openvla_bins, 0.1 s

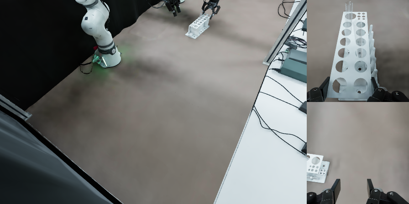R 163 -616 1138, 44 72 54, -56 69 -46, 52. L 444 -714 1380, -38 85 36, -76 -51 41, 72. Camera 859, -7 -56 -83

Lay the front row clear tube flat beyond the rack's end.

128 123 136 123 135 126 151 120 131 127 128 128 128 90
